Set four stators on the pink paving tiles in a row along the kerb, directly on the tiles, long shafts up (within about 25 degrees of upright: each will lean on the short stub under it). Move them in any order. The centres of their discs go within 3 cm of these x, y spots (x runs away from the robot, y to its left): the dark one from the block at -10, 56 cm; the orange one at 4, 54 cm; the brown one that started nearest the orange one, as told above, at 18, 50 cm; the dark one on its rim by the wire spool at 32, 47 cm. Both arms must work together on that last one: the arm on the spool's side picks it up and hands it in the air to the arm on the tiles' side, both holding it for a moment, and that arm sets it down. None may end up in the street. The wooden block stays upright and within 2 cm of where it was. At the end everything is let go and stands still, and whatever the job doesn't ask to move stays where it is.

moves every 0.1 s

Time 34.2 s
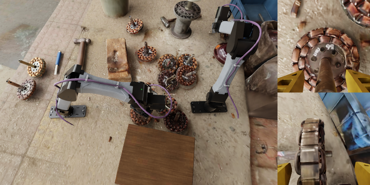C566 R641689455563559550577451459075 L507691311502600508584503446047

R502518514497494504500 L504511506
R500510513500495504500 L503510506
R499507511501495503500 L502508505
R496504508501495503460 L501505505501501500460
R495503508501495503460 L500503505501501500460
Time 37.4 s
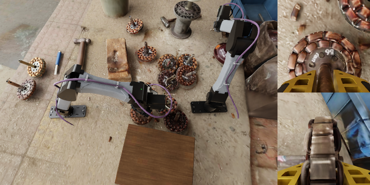C566 R643689460561560552579452462034 L508688312505599510585501447017

R517291481554509487490 L491407510498501484490
R517293483555509487490 L490423510499501486490
R517290472554509486490 L480421516498502489490
R516295455552508486490 L473428540496501492490
R512304437547506487490 L469428562495500492490
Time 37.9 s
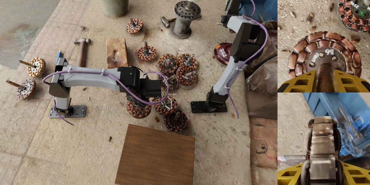C566 R646670451563555555578454458034 L503670319509599507585496448017

R498318425543504491490 L463431577494499490490
R485329424542502495490 L459433581496500489490
R458346447545499502490 L454438573496503488490
R437364469548496510490 L453443562495506487490
R419381491549494516490 L452448554495508485490
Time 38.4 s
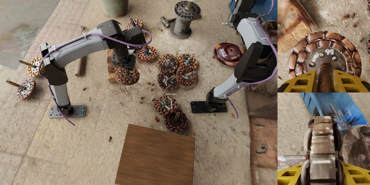C566 R634651428558559556582460459034 L487658357509600504591493459017

R411394503548494522490 L451450552496508483490
R416398502547497526490 L450452551499508480490
R424392500547501529490 L449453550502507479490
R432385498547505530490 L449456548506507478490
R434383499547507532490 L450457546508508477490
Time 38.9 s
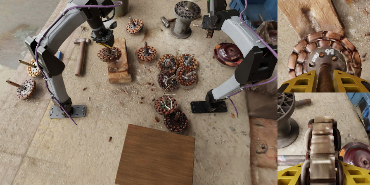C566 R596654426532571563594484470034 L461652386516599500593485466017

R434388498544508534490 L450460544511508477490
R433397495540508535490 L450461543514508477490
R434406491535509535490 L450467543516508478490
R435415490530509536490 L451470544519509478490
R435421487527510536490 L451473546522509480490
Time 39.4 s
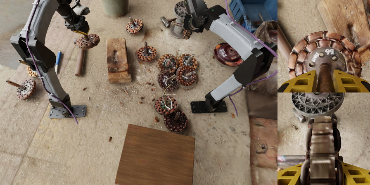C566 R564651418510575565596510474034 L429649404525597507593478471017

R436424485525510536490 L451476550525508481490
R436425482523510537490 L449481553527508483490
R436426480521510537490 L446484555528508484490
R437429478518511537490 L442486552530508486490
R437433476516511537490 L438485549532508488490
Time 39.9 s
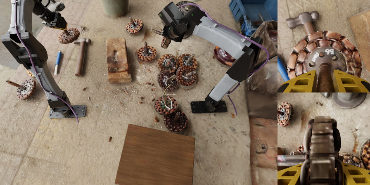C566 R536653403495581559593526473034 L397654417530594519593476473017

R438438472513511536490 L436484543534507491490
R439443468511510536490 L435483539535507493490
R444446466509510534490 L434485535536507495490
R447448466507510533490 L433488531535508496490
R454448470507510531490 L441499528533508497490
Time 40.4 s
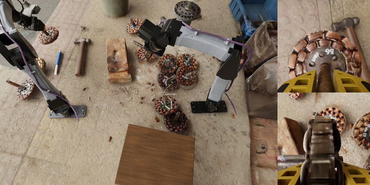C566 R513659385484585550588535468034 L363661421527590536595482475017

R459448474507510530490 L449508526531509497490
R467446481508510528490 L470513525529510497490
R473444486508510527490 L486513526527511496490
R479441493509509525490 L500503528527511495490
R483439498510509525490 L506491530527511495490
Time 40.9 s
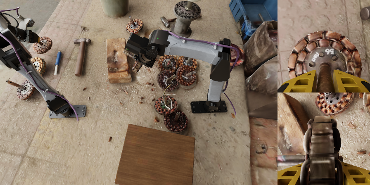C566 R502665372480588544585538462034 L349680418525589538595484475017

R488436505512508523490 L508477531527510495490
R491435509513508523490 L509468531527509495490
R492434511513507522490 L509466530526508495490
R492434511514506521490 L510467528524508494490
R492434511514506521490 L511467526523508494490
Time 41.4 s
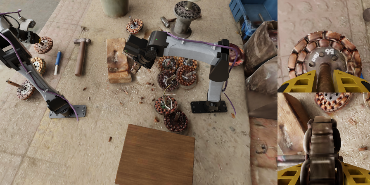C566 R501665371480588544583539460034 L348681420525588541595486472017

R492434511514506521490 L511467525523508494490
R492435511514506521490 L511467525523508494490
R492435511514505521490 L511467525523508494490
R493435511514505521490 L511474525522508493490
R493435511514505521490 L511481525522508492490
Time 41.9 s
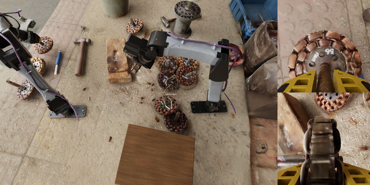C566 R501665371480588544583539460034 L348681420525587542595486472017

R492435511514505521490 L510490524521508491490
R493435511514505521490 L509499522519508490490
R493435511514505521490 L508504522518508490490
R493435511514505521490 L507506522518507489490
R493435511514505521490 L506510514512505490490
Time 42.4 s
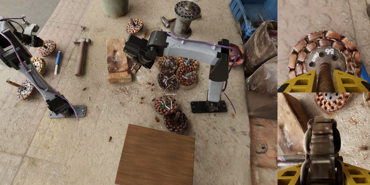C566 R501665371480588544583539460034 L349691421529587540594483470017

R492435511514505521490 L505512507507503491490
R493436511514505520490 L506513501503502492490
R495440511513505519490 L506521494498502493490
R498446512513505517490 L506520494498502493529
R500450512512505516490 L507520495498502493529
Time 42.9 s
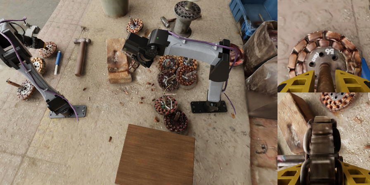C566 R499661371476586545581543460034 L348693421530587540593482469032

R500450512512505515490 L506519495498502493523
R500450512512505515490 L507520495498501493500
R500450512512505515490 L507519495498501493500
R500450512512505515490 L506520495498501493500
R500450512512505515490 L503510492498501493500
R501452512512505515490 L500501488499501493500
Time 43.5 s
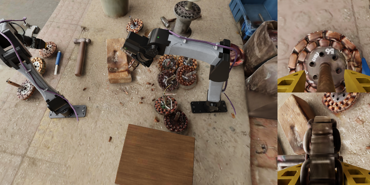C566 R499659372475585547580546460034 L348692420530587540593482469044

R502457510511504513490 L495477480500501494500
R502463508509503511490 L493456471500501494500
R501471506507502509490 L516442467500502491500
R500476505506502508490 L542434465500502489500
R500478504505501508490 L573440466500503486500
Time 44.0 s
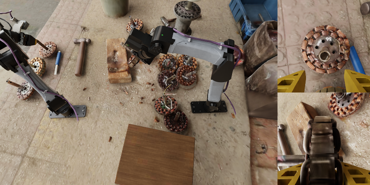C566 R499654373473581551577550461034 L345674412526586543595486471044

R500478504505501508490 L590450468499504483500
R500478504505501508490 L601467468496503478500
R500478504505501508490 L599477470495502476500
R500478504505501508490 L596483467493501475500
R499480504505501507490 L594483466493500476500
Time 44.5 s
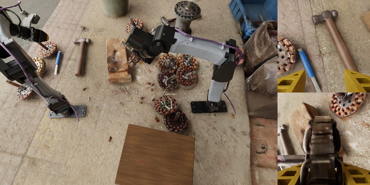C566 R500652373470580552575553461034 L378656401538583542591476465044

R499485504504501506490 L594484465492501476500
R497493504503501503490 L594485464491501475500
R496501503 L593486465488501473500
R495504502 L591487465485502472500
R495504502 L590484469482503472505
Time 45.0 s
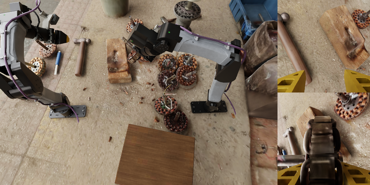C566 R500648374468577555573557462034 L412646388555576535582459461045

R495505502 L589482471480504472505
R495505502 L588478476477504473505
R495505502 L587474481476505475500
R495505502 L584468489478505477500
R495505502 L584463495479505479500
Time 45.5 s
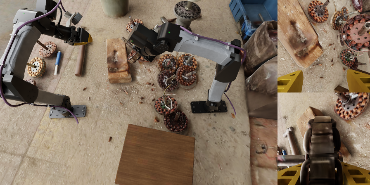C566 R500648374468577555573557462034 L445635377573567513566434465050

R495504502 L576475500480504482500
R495504502 L570487502481503486500
R496505501 L553499504485501489500
R496505501 L541503506489501492500
R496505501 L525504509494500494500
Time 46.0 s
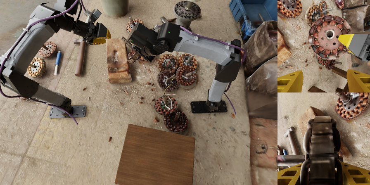C566 R500648374467577555573558462034 L465629375581559500557422474050

R496505501 L516506510495500496500
R496505501 L512508509497501497500
R496505501 L510509508497501498500
R496505501 L510509507497502498500
R496505501 L509510507497502498500
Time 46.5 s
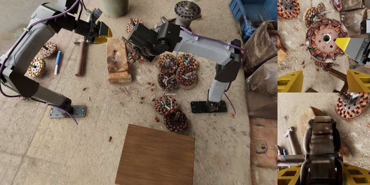C566 R500648374467577555573558462034 L466628376582557501556421476050

R496505501 L509510507497502498500
R496505501 L509510507498502498500
R496505501 L509511507498502499500
R496505501 L509511506497503499500
R496505501 L509511506497503499500
R496505501 L509511506497502499500
R496505501 L509511506497502499500
R496505501 L509511505497502499500
R496505501 L508510506497503499500
R497505501 L508510506498503499500
R497505501 L508511506498502499500
R496505501 L508510505498502499500
R497505501 L508510506498502499500
R497505501 L508510506498502499500
R497505501 L508510506498502499500
R497505501 L508510506498502499500
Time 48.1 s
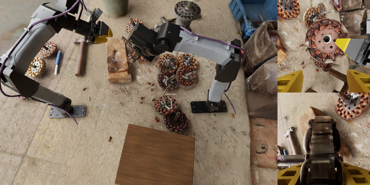C566 R500647374467577555572558462034 L466628376582557501556420476050

R497505501 L508510506498502499500
R497505501 L507510505497502499500
R497505501 L506509503497502499500
R497505501 L504506499498502499500
R497505501 L502503497498502499500
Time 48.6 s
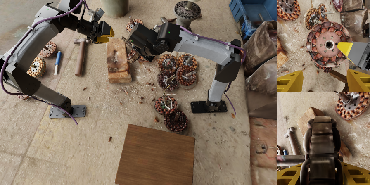C566 R500648374467577555573558462034 L468630379582557501556420476050

R497504501 L502503497498502499500
R497503500 L502503497498502499500
R498501500 L502503497498502499500
L502503497498502499500
L502503497498502499500
L502503497498502499500
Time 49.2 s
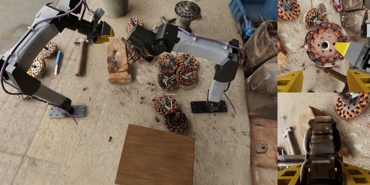C566 R499649374468577555573557462034 L468630378582557500556420476050

L508507498498502499500
L514510500498501498500
L522514502498501498500
L527516506498499498500
L529515509
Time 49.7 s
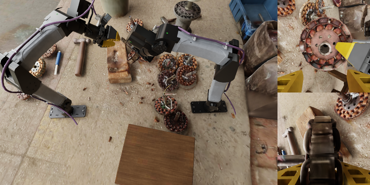C566 R499649374468577555573557462034 L475635377583556494553419477050

L527515511500497499500
L524513513501495499500
L521511514501495499500
L518510513501495499496
L516509513502495500500
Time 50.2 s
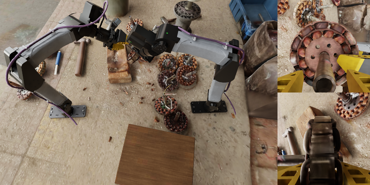C566 R499649374468577555573557462034 L485641378584554493552417479049

L513508512502495500500
L511507511502495500500
L508506510502495500500
L506506510502496501500
L503504509502496501460
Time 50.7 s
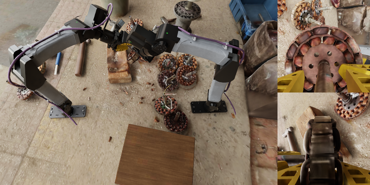C566 R499649374468577555573557462034 L489643379585553494551416479037

L501503509502496501460
L500502508502496501473
L500501507501497501484
L500501507501497501484
L500501507501497501484
L499497508503496501490
L498494510504495501490
L498494509504495501490
L498494509503496501490
L499494509503496501490
L499494509503496501490
L498494509503496501490
L499494509503496501490
L499494509503496501490
L499494509503496501490
L499494509503496501490
L498494509503496501490
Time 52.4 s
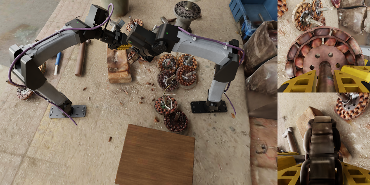C566 R500649374469577555573557462034 L489643379584553495551417479017

L498494508503496501490
L499494508503496500490
L499494507503497500490
L499494507503496500490
L499494507503496500490
L499494507503496500490
L498494508503496500490
L498494508503496500490
L498494507503496500490
L499494507503497500490
L499494507503496500490
L499494507503496500490
L499494507503496500490
L498494507503496500490
L498494507503496500490
R502506498499500498490 L500486506504498497490
R505512497497499495490 L503477504506500494490
R514527494494498487490 L506455498510504487490
R523541490490497479490 L510434492515509479490
R531552487488497473540 L511417486518513474490
R540562484485496466540 L511400481522516469490
R545557476484496465540 L510403485523517467490
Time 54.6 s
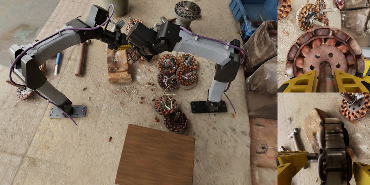C566 R499645375465574557570561463072 L489645380583556496554418481017

R553562466483495460509 L511401488525520464490
R558561459482495458500 L511401489526522462490
R563558453482495456500 L511403492528524461490
R567556455483496455500 L510405493529525460490
R569557459484497454500 L510406491530526460490
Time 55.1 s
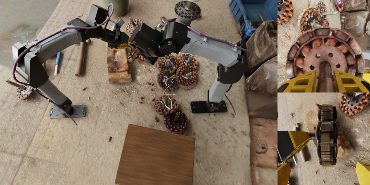C566 R501640367463575555571561466078 L488647384584554496552417480017

R577564463485498453500 L507403497530522463490
R583570466486499452500 L504398503531519466490
R582574470486499452500 L495393523534513470490
R578576474487499451500 L487386541537507473490
R566577479487499451500 L477379556540502476490
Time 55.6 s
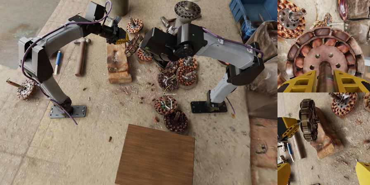C566 R512637360464575555572560465078 L483650398583555503555418481017

R558577481487498451500 L469377562543499479490
R554576483487498452500 L462381560543498483490
R553576483487498452500 L460389556542498487490
R552576483487498452500 L457398550541499491490
R552575483487498453500 L456403547540499494490
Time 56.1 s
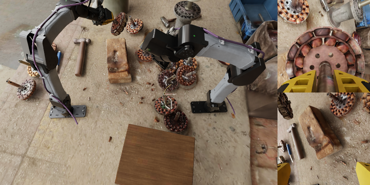C566 R512638360464575555572560465078 L461647429573561531568428484017

R552575483487498452500 L452404544541500497490
R552575484487498452500 L450401544542500499490
R552575483487497452500 L446399543544500501490
R552575484487497452500 L444397543545500503490
R552575484487497452500 L442398540546501506490
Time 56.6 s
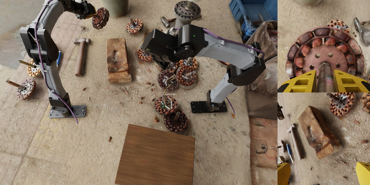C566 R512638360464575555571560464078 L433654447552572546583444494017

R552575484487497452500 L440399539545502508490
R552575483487497452500 L439402536544503511490
R552575484487498452500 L437403535543503513490
R552575484487497452500 L434405533543503516490
R552575484487497452500 L432406531542503518490
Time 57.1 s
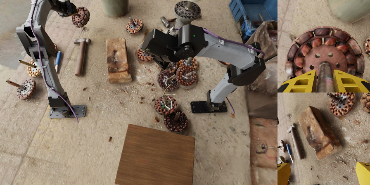C566 R512638360464575555571560464078 L402661457530579553593464501017

R552575484487497452500 L430406529541503520490
R552575483487497452500 L428406528540504523490
R552575483487497452500 L427408526539504525490
R551571484487498454500 L425409525537505527490
R549568484487498456500 L437422525535507523490
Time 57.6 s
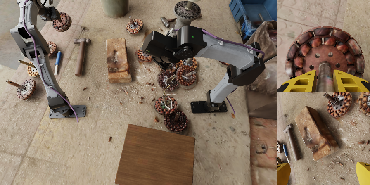C566 R513639360467577555573558464078 L370673459508585552599486508017

R548568484487498456500 L447433528533508520490
R548567484487498456500 L469441529532510514490
R548567484487498456500 L486448533532512510490
R548567484487498456500 L498446537533513508490
R548567484487497456500 L504441541534514507490
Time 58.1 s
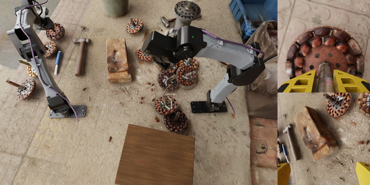C566 R514640360468577555574557464078 L357690455502589545599493510017

R547567484487497457500 L504434543536513507490
R547563484487498459500 L503427546538512507490
R546556485488498461500 L505445534528510504490
R546553485488498462500 L507463522519509501490
R546553485488498462500 L510483509509508499490
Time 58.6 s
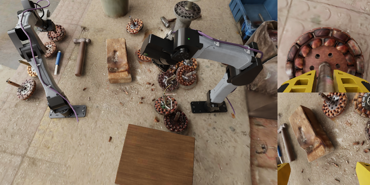C566 R514643360471579554577553464078 L356692456502588548599493508017

R545553485488498462500 L512501497500507496490
R545553485488498462500 L514511488495506495490
R545553485489498462500 L516522480489505493490
R545552485489498463500 L516521480490505493529
R545552486489498463500 L516521481490505493529
R545552486489498463500 L516520481490505493523
R545552486489498463500 L515519482491505494500
R545552486489498463500 L515519484492505494500
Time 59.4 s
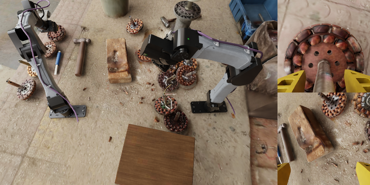C566 R514644359472579554577552464078 L357693455503588547599492508044

R545552485489498463500 L515518484492505494500
R544547486489498465500 L514511480492505494500
R543534488491499470500 L514504475492505494500
R543523490493499474500 L515487463492506494500
R543521491494499475500 L516468453493506494500
